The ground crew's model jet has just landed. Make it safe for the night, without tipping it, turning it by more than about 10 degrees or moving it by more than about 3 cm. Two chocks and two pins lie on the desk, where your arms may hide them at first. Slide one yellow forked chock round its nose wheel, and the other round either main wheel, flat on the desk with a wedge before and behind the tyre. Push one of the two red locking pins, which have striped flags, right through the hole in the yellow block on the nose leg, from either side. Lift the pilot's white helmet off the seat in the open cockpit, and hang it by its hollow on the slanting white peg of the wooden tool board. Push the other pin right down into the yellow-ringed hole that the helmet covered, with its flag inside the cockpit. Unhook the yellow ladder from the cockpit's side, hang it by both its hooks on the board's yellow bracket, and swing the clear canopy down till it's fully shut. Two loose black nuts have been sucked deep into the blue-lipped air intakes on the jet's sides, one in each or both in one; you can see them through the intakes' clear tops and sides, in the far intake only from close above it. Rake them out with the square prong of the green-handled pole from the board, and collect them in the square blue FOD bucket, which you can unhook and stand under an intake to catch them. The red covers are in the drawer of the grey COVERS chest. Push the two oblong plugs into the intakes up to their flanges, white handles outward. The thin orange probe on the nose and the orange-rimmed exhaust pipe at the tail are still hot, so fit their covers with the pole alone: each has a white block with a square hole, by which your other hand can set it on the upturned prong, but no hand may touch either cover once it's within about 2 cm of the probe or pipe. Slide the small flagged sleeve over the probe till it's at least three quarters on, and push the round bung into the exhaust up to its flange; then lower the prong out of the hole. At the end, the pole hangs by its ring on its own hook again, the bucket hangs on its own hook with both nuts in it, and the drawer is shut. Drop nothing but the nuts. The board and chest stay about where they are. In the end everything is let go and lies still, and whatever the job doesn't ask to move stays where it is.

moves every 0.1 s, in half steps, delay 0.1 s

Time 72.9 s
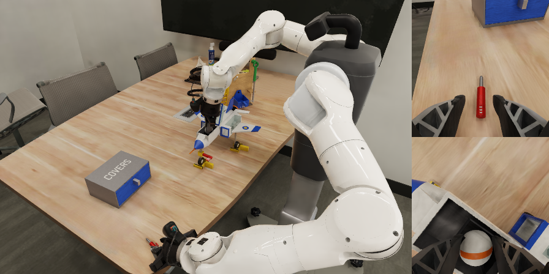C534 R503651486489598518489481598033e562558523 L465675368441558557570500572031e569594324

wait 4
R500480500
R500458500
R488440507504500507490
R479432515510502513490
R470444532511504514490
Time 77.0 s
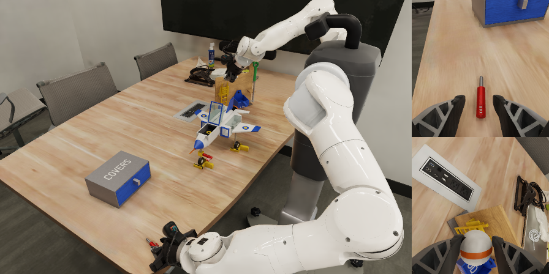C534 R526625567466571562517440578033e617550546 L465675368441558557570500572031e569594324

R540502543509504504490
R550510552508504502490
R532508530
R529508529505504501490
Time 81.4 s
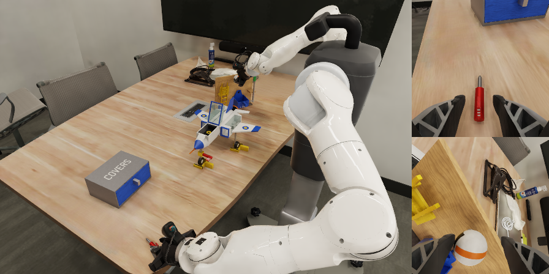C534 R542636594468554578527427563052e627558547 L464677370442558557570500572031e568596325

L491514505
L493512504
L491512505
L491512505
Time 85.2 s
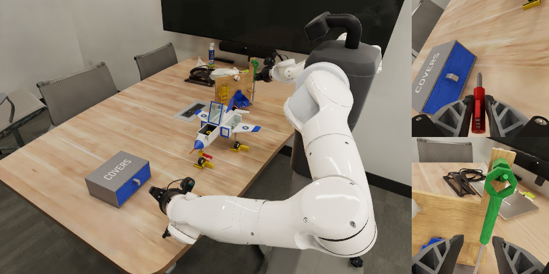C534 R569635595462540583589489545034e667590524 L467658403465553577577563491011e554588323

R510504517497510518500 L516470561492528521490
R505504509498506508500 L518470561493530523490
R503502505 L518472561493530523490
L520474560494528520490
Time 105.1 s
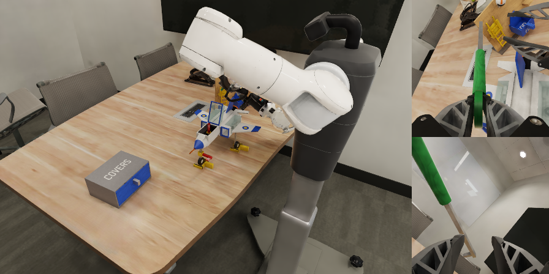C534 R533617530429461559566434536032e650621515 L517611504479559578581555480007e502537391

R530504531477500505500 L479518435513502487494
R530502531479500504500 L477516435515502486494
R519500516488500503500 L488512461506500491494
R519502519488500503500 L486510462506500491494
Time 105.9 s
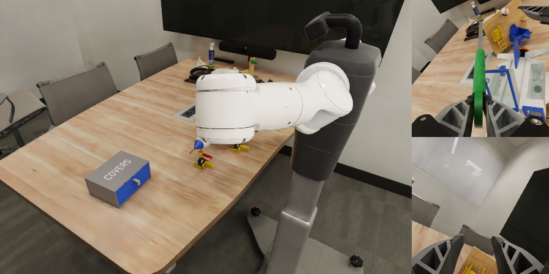C534 R544620541431476568570452553032e660612516 L508616480491545589589544487007e508553352

R525520529479504501500 L478506448511504491494
R528520535479504501500 L466512436512502488494
R517512520488502500500 L478504464508500493494
R514516519488502500500 L478504464508500493494
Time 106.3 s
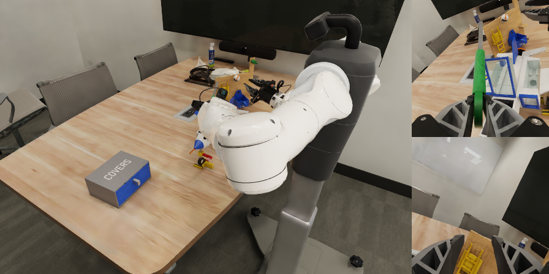C534 R548624547433484572571460557032e664608516 L504617470496539592591539488007e519565337

R519528528479504501500 L475506447511506491494
R524532532478506499500 L464510437513502487494
R513516518490504499500 L475504463508500493494
R511520519490504499500e508500490 L475504463506502494494
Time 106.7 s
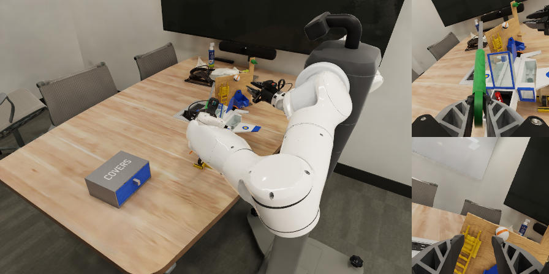C534 R552630552435495576573468560032e666604516 L498619459500532595594533489007e533582329

R517536527481506500500 L472504449511508491494
R522542533478508499500 L460512438512504488494
R512524521490506499500 L473510463505502492494
R510526520490506499500 L470512467503504493494
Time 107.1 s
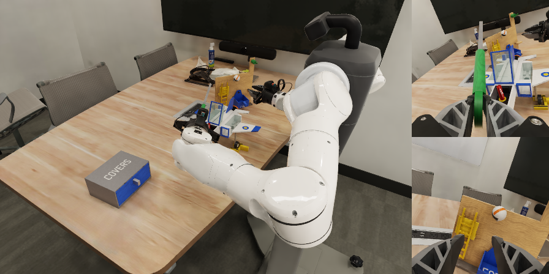C534 R555637557438504579576475561032e667604515 L493620450506525597595528487007e538586327

R513542525481508500500 L466514455506510491494
R514544531481510500500 L452520445507508489494
R513546532480512498500 L449532458503512489494
R509548534478512499500 L445546470498514489494
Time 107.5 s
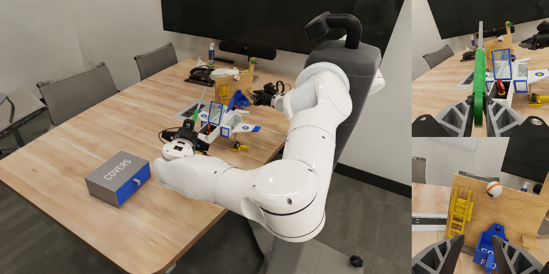C534 R558646562444516581579482559032e667606514 L486622442515518597596522481007e532581330

R506540529483510499500 L449548475493512492494e383386592
R505538527483512499500 L459564490487512494494
R503540528481514500500 L463566504486512497494
R502536529483512499500 L464562510486514497494
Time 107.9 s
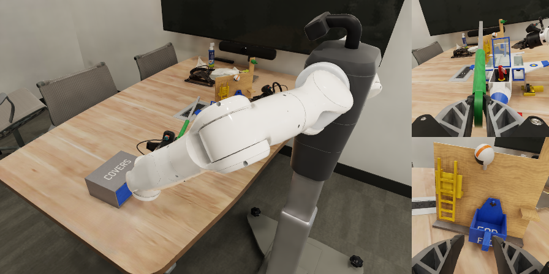C534 R559655567450528582583489555032e665609512 L478630439524520595595516473007e511563345

R499530526483512499500 L468562517485514498494
R498526527483514499500e479532489 L472564524481512500494e462530565
R496522528484514500500e477532488 L475560524481512500494e470532563
R496516524487512501500 L481552526477512500494
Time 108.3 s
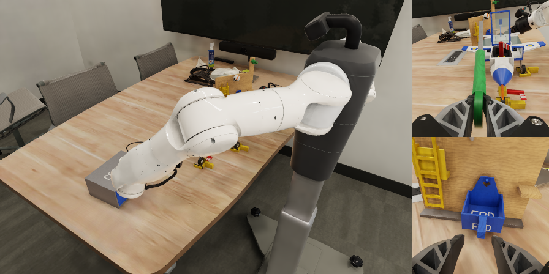C534 R559663572458541581588495548032e661615511 L471642443534530589592511462007e500566361

R495510519490510499500 L487544529475510501494
R498508515493508500500 L494534525479510501494
R499502510 L500528519484508500494
R501500506 L504518519487506501494
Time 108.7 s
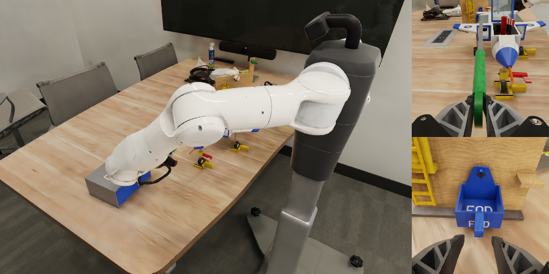C534 R558667575464548580591500541032e657619510 L469652449541544580588503453007e496569374

L505514516488504500494
L502508511493502500494
L502506508e496490521
L505504509e496488521
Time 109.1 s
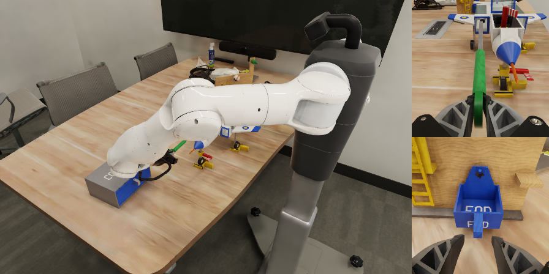C534 R558667576464548580591500541032e657619510 L469654452543549576587500450007e495568378

L509502511
L510502513
L508504514
L507502508
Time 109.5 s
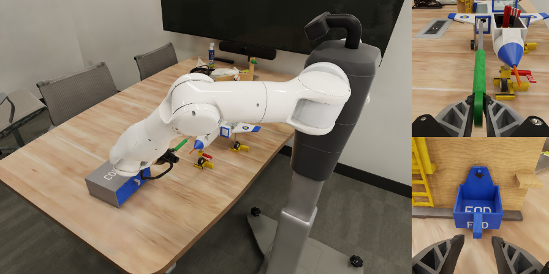C534 R558667576464548580591500541032e657619510 L470655454543550575587500451007e494567381

L504502502
hold
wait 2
R496506512
R491514524
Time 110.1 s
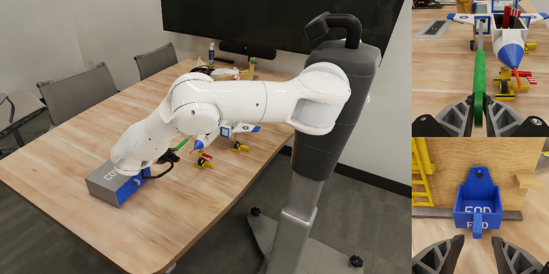C534 R558667576464548580591500541032e657619510 L471655455543550575587500450007e494567382

R493510516
R493510511
R489512513
R490514515
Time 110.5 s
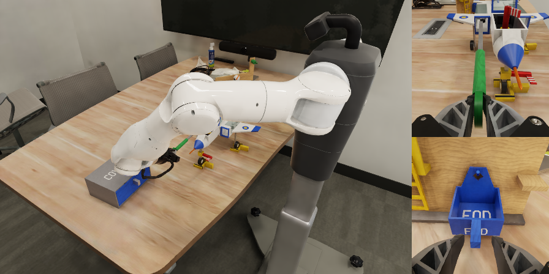C534 R557669580464547581591500541032e654620511 L471655455543550575587500450007e494567382

R495508508
R496508505
R495508508
R495508510
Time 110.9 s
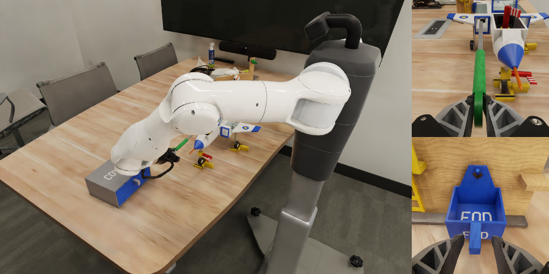C534 R556670583464547580591500541032e653621512 L471655455543550575587500450007e494567382

R494508509
R494510509
R496506505
R498502501500500500468
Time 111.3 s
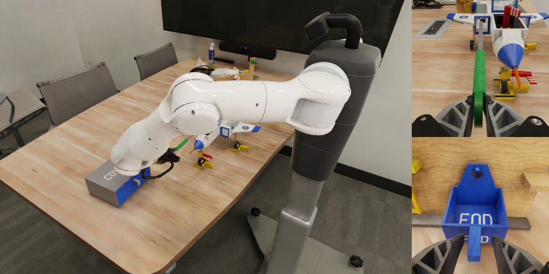C534 R555672585464548580591500541032e651622513 L471655455543550575587500450007e494567382

R498502497498498501468
R498502497498498501482
R499502498500500500489
R501502497500500500489
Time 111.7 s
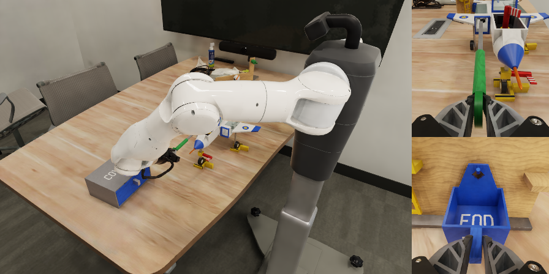C534 R555672585464548580591500541012e651622513 L471655455543550575587500450007e494567382

R501502497500500500489
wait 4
R501496497
R501490497
R504488488
R508486479
R512488474
